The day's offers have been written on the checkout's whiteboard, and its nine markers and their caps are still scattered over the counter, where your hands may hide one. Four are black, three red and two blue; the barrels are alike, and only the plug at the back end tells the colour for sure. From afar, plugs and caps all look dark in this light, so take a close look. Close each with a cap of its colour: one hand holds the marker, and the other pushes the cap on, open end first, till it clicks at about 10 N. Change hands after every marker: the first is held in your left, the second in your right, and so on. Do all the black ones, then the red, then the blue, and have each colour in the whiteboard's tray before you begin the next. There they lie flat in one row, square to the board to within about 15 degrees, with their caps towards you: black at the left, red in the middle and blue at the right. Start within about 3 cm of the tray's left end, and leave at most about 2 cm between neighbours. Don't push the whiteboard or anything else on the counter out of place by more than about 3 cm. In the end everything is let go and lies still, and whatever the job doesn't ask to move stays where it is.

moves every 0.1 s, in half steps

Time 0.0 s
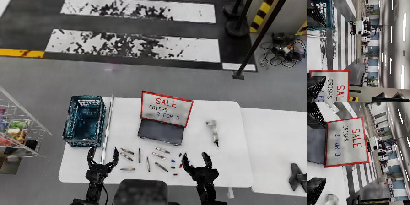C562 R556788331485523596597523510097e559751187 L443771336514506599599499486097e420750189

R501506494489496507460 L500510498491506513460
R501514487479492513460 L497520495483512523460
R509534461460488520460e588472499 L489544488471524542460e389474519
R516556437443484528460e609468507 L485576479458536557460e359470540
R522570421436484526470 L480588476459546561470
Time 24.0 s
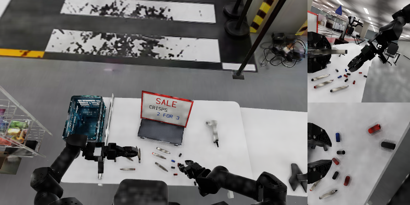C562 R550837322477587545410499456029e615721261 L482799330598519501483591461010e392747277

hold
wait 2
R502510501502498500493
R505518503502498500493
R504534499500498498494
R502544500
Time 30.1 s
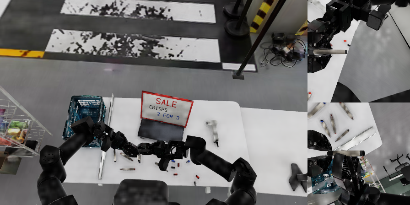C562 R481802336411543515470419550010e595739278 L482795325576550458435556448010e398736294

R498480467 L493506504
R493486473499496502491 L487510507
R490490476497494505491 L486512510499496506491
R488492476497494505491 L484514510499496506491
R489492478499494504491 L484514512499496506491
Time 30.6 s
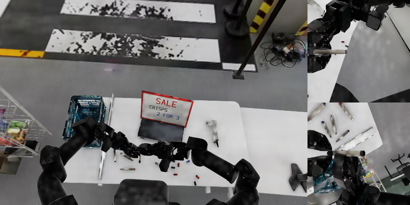C562 R482801335411544516470419551010e598738276 L483794325576548457435556449010e398736294

R489492478499494502491 L482514512499496506491
R489492478499494502491 L482514512499496506491
R489490478499494504491 L484514512499494506491
R489490478499494504491 L484514512499494506491
R489492478497494503491 L482514512499496506491
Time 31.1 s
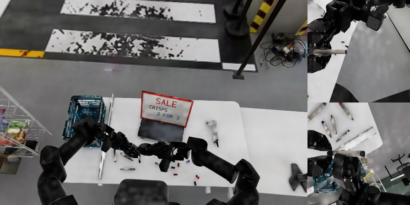C562 R482801335412544516470419551010e598738276 L483794325576548457436557449010e398737293

R488492476497494503491 L482514512499496506491
R489492478499494504491 L482514512499496506491
R487490479499494504491 L482514512499494506491
R489492478499494502491 L484514512500496508491
R489492478499494502491 L484514512500496508491
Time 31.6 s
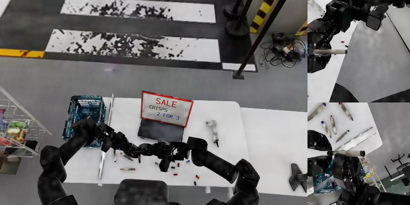C562 R482801335412544516470419551010e598738276 L483794324576548457435556449010e398737293

R487492479499494504491 L482514512499496506491
R489492478499494504491 L482514512499494506491
R489492478499494502491 L484514512499494506491
R489492478497494503491 L484514512499496506491
R489490478497494505491 L484514512499496506491
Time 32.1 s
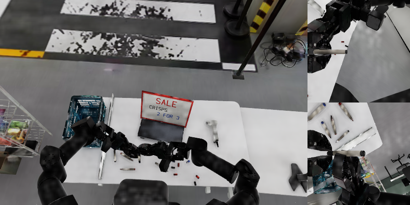C562 R482801334412544516469420551010e598738276 L483794324576548457436557449010e398737293

R489490480499494504491 L485514514499496506491
R489492478499494504491 L482514512499496506491
R489490478499494504491 L482514512499496506491
R489490478499494502491 L484514512500496508491
R489492478499494502491 L484514512500496508491
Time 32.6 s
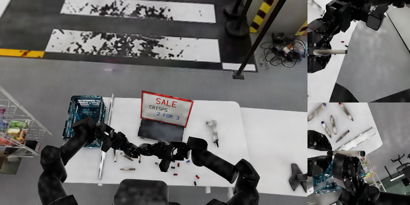C562 R482801334412544516469420551010e598738276 L483794324576548457435556449010e398737293

R487490479499494504491 L482512512499494506491
R487490479499494504491 L482512512499494506491
R487492479499494504491 L482514512499496506491
R489492478499494502491 L484514512499496506491
R489492478499494502491 L484514512499496506491
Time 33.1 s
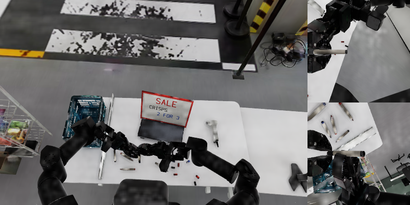C562 R482801335412544516469419551010e598738276 L483794324576548457435556449010e398737293

R489492478499494504491 L484514512499496506491
R489490478499494504491 L485514514499496506491
R489490478497494505491 L484514512499496506491
R489492478497494503491 L484514512499494506491
R489492478499494502491 L482514512500494508491
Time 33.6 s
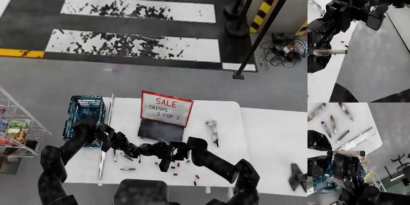C562 R482801335412544516470420551010e598738276 L483794324576548457436556448010e398737293

R487490479499494504491 L482512512500496508491
R487490480499494504491 L483512514501496506491
R489490480499494504491 L483514514499496506491
R489492480499494502491 L485514514499496506491
R489492478499494502491 L484514512499494506491
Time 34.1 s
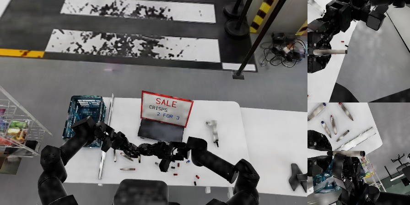C562 R482801335412544516469419551010e598738276 L483794325576548457435556449010e398737293

R489490478499494504491 L484514512499494506491
R489490478499494504491 L484512512499496506491
R489490478499494504491 L484512512499496506491
R489492478497494503491 L484514512499496506491
R484502494497494503521 L484514512499496506507
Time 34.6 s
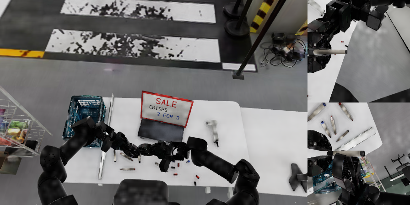C562 R482801334411544515469420551011e597738276 L483794325576549457435556448010e398737293

R481512509499494504521 L484514512499496506500
R496506507500496502517 L488508511501496504500
R516498508500502500507
R535482500498504499500 L500488502497494505500
R546472495494504499500 L500478502492490510500
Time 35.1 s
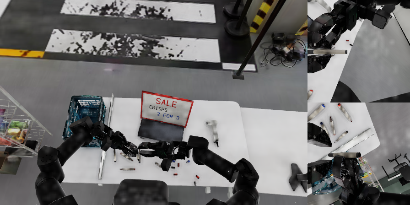C562 R485800334411543513470420553029e598737276 L481795327576552460435551443010e395735292

R559480504478514495500 L503460514484476518500
R562490510465524490500 L508452525476464528500
R559508513463528490500 L511458536473456531500
R553522514463528490500 L517470545469452532500
R551538514463530490500 L513490554469446532500
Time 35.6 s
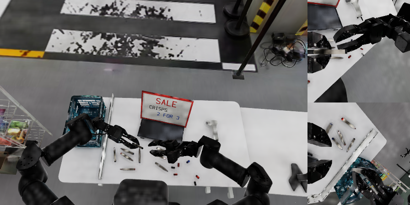C562 R500802337418554517480444580029e606732271 L482788338573564476456516412010e384724290

R547542517463532492500e508504482 L515498564471442532500
R547550515463534492500e503510485 L512510567470438528500
R544554518465534492500 L514514569471436524500
R542560519465534492500 L511528571472434521500
R540564519465536492500 L512534575474432521500
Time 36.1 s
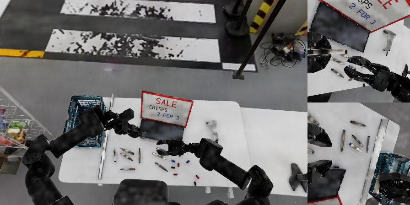C562 R511816342428566521505475597029e606734269 L485793357564577497514485402010e392723297

R540570519467538491500 L508546576473430517500
R536572520469538493500 L510552574474428512500
R528574516472536494500 L505566573478426510500
R524574513476534494500 L507574570479424505500
R514554507485524496500e475532500 L504594561478422501500
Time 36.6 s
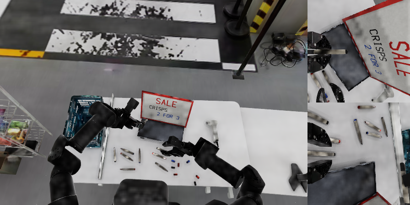C562 R519833345440576524535497594029e601739270 L487809376550584520573472437010e412735302

R507536502491514498500e483524496 L502612553479422499500
R502518501496506499500 L501618531485440496500
R502508501 L499612513488456495500
L493580504494476499500
L497550497498492500500
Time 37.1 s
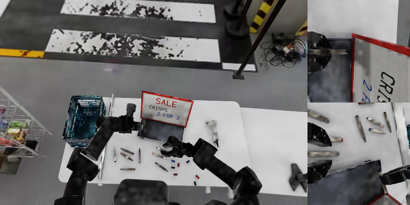C562 R519837345441577525538500592029e599742270 L488832382541586530590466474010e427745298

L499524502
L499520496e499492506
L500510498e498492507
L490506502
L494504501
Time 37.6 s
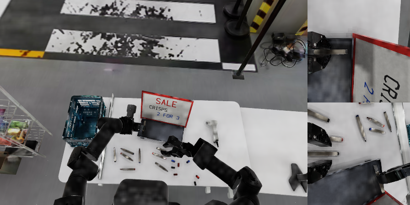C562 R519837346441577525539500592029e599742270 L488835382542585531590465474010e427745299

L494504501
L494504501
L496504499
L498504499
hold
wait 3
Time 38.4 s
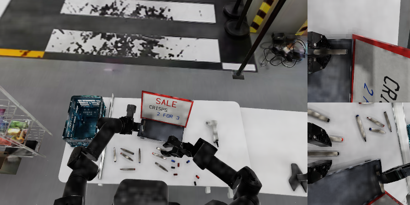C562 R519837346441577525539500592030e598742270 L488835383541586531590466474010e427745299

R500504500499500502500 L500502498498500500514
R499510502 L498500499
R499520502 L498482499
R498528499 L496466501502500500495
R501534494 L509438469510516506492
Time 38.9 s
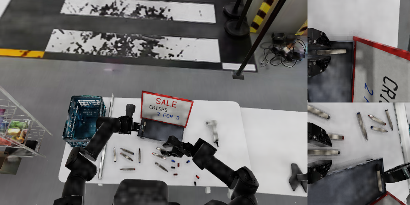C562 R519841347441577525539500592030e596744271 L486832381539587531591469473019e424746297

R501532494 L525416434517534510493
R499522496 L564444406524548513500
R499514496 L586486389527552518500
R499508496 L594522379521552520500
R499504496 L583530393519548518500
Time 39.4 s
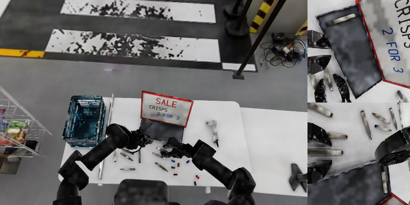C562 R519845346441577524539500592030e595746271 L501827357537587533576492435014e417751290

L558520433515536513500
L539510456510526508500
L514502488505512505500
L508496498
L504496501
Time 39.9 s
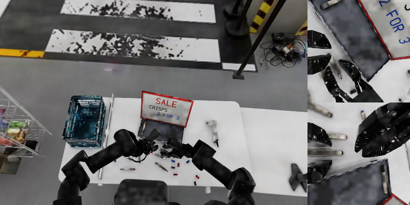C562 R519845346441577524539501592030e595746271 L507829350537587533565501424014e418752290

hold
hold
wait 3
R500500500500500502470 L500498500500500498516
R500500500500500502470 L500498500500500498516
R504502501500500500480 L499500502500500500512
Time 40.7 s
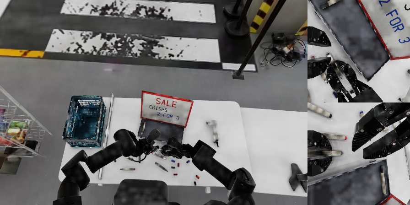C562 R519844346440576524538501592009e595746270 L507829350538587532565500424027e418752290

R504504499500500498492 L502500500500500500505
R502490500500502498492 L500500500
R502476500500502498492
R503438512498516511492
R503404528498530519491
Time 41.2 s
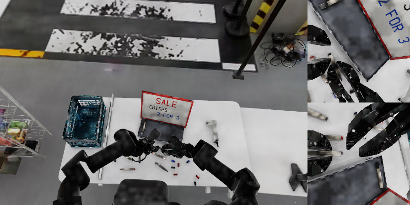C562 R519839346440575526543503590010e597744269 L507829350538587533565500424029e418752290

R510416549496546528491
R509438564493554539491
R517464570492556543491 L524496490506502492500
R523476579490556546491 L549490480513502485500
R521488577489554550491e457552477 L598494447519504475500
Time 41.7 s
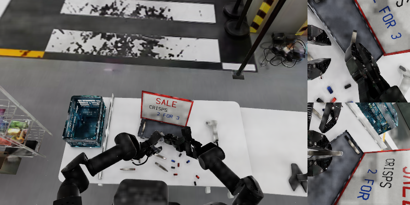C562 R522824364435554554575534557010e597747263 L514827348544581539565501424029e418755286

R523494579490552552491e446556482 L635494430524504470500
R522500565492546551491 L643518418522506470500
R522500558493540549491 L627538430520506473500
R515504536494526536491 L567558455510504483500
R511502518497516521491 L524558474504502493500
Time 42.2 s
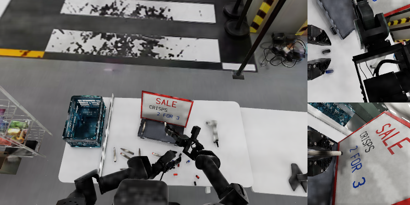C562 R525824377438533571569566529010e586758261 L542833334562561549562500421029e427764274

R508500508500508508491 L500532498
R503498503 L503510495
R503496503 L504498501
R503496503
R502496501
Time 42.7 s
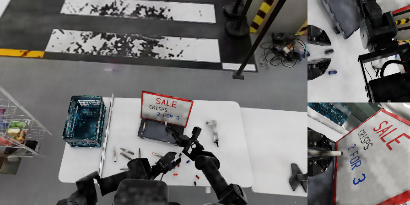C562 R526824378439531573568568528010e585758260 L542836334562561549562500422029e428765273

R500496502
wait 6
L505504505
L513508511
L523516519501500498500
L529524526
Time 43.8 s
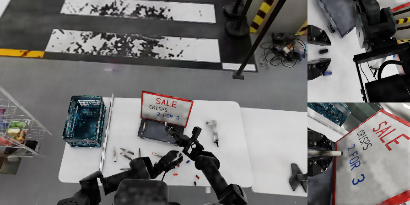C562 R526823378439531573568568528010e585758260 L545837336563559550562500421029e432765274

L519536520
L514540515
L504536507
L499524504
L497514503
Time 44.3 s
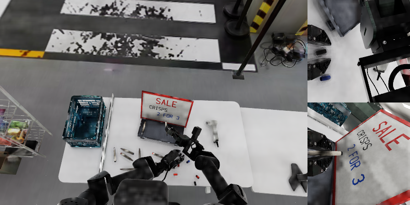C562 R526823378439531573568568528010e585758260 L549844340563559550562500422029e441764274

L500506500
hold
hold
hold
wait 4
L498502499498500500470
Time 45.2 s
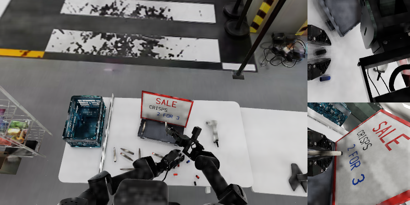C562 R526823378439531573568568528010e585758260 L549844340563559550562500422030e441764274

L498502499498500500470
L499502496500500500479
L497504497500500500491
L497488497500500500491
L498470499499500502491
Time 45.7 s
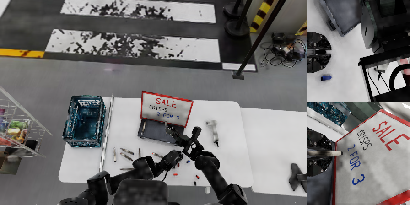C562 R526823378439531573568568528010e585758260 L548844339562561549562500421010e438765273

L480422501492482483491e439504496
L463376507485464463491
R489490497489506513491 L421390505477454448491
R478480493479514526491 L398408502473448439491
R450462465469520542491 L373442512468446438491
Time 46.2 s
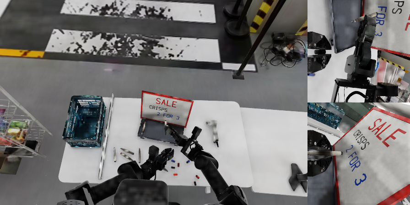C562 R523820377441531575560579514010e585759257 L530823340563547561577459452010e418768261

R427450437460526555491 L377450517469448433491
R443468436476516537491 L396464537474454436491e472506410
R471488449493504514491 L416476551475460440491e501508434
R499500478 L453486552485474464491
R498500492 L480496544497488488491
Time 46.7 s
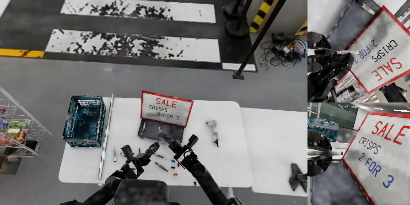C562 R514815366442530576542591497010e585762246 L510816348561533573559420487010e412769245

L501494522
L497494513
L498494507
L498494507
L498494507
L498494507
L499496504
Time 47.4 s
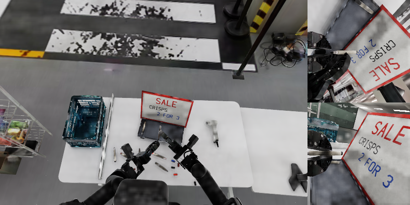C562 R515815366442530576542591497010e585762246 L510816350560532573558419487010e413769246

L499496502
hold
hold
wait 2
L499498506498502500491
L498496511
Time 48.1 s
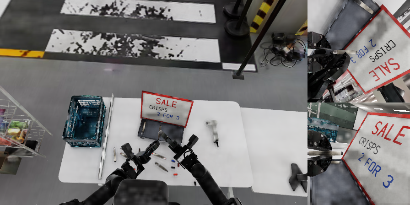C562 R514815366442530576542591497010e585762246 L510816351561532573558419488010e413769246

L500492516
L503498514
L505500519
L505500528
L505496538
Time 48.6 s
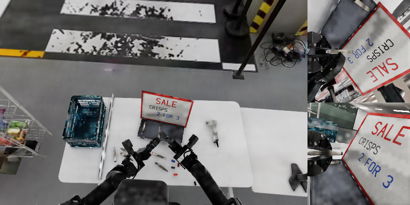C562 R514815366442530576542591497010e585762246 L511815355561533572558419488010e414769250

L506496540
L504496534
L499496531
R493500496 L496496526
R488500493 L491496521
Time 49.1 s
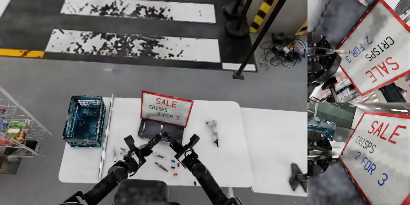C562 R517815368444530577543590496010e585762246 L514815360562532571557419487010e417769254

R485502489 L488496517
R485502489 L487496515
R485502489 L487496515
R485502489 L488496517
R485502489 L488496517
R485502489 L487496515
R485502487 L487496515
R485502489 L487496515
R485502489 L487496515
R485502487 L487496515
R485502489 L487496515
R485502489499496502507 L484498502502496501521
R485502489 L482498486502496501521
R487502491 L478494478502498501517
R500496502 L485492471500502500507
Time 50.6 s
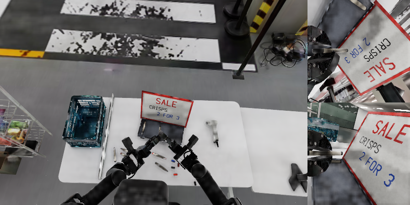C562 R514815366442530575542591496010e584762247 L510814358561532573558420487028e413768252

R496496509497500495500 L453482460486504512500
R491498514493500487500 L427474446473504523500
R464498538484498477500 L400476454464508531500
R442502557476498467500 L389492459456512537500
R429502571477496464500 L372506480455514542500
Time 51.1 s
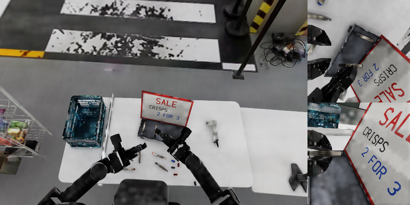C562 R507819373450553568560578483010e579762256 L486815345551569551577437508029e394759254

R431514574477494466500 L374514489456514541500
R445542561476494469500 L370534497455512544500e484464570
R457560552478496470500 L369546495453512542500e504470577
R480554529488498482500 L374554499452510540500
R497534513497500495500 L376566499451510543500
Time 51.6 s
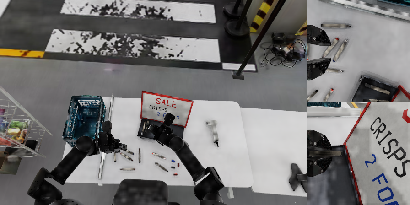C562 R494829383461573556575560474010e562759278 L457823341526596513595472517029e390750272

R509530504 L407570498456510537500
R502526501 L428570499460508532500
R503516503 L458552498474504521500
R505508505 L477532499486500512500
R505504505 L491516498493500504500e515488521
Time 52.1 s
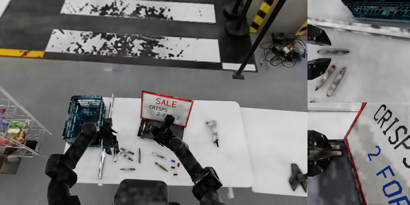C562 R495835383461573556576560474010e561759278 L442838340503599483599499514029e405745290

R505504505e506492509 L500506498e503490512
R507502504e508492508 L494502501
R509502502 L496502499
R507500502
R505500503
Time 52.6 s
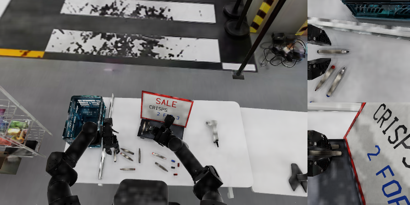C562 R495835384462574556576560474010e561758279 L442838340503598482599500514029e405744292

R505500503
R502500501
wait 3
R502500500500500500514 L500506500
R502500500500500500505 L500512500
R501486496 L502520500
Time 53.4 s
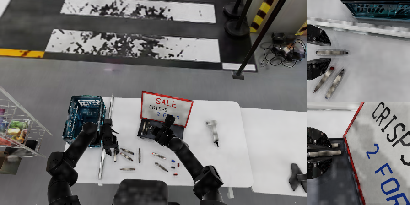C562 R496835384462574556576559473017e563758279 L441840340503598482599500515029e406744292

R502472491 L504528501
R527450458491490490500 L502528500
R552434426481482480500 L500526500
R571440411480480476500 L500518500
R578460399480478476500 L502510500
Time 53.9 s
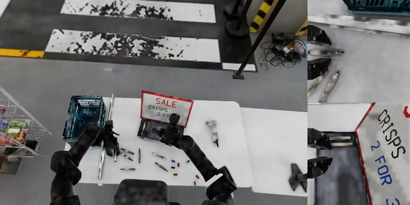C562 R507824371468584543585546474015e575756276 L441846340503598482599500515029e410745294

R583482385476476479500 L500504502
R586488389477478481500
R588496388479478480500
R588502386477478481500
R588506386475478481500
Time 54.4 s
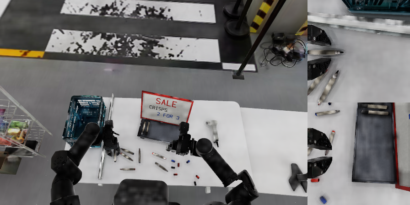C562 R530822341479596517596524484015e594748268 L441846340503598482599500514029e410744294

R588510386475476483500
R589516384473476484500
R591522383473476484500
R587528384472476486500
R587532384470476487500
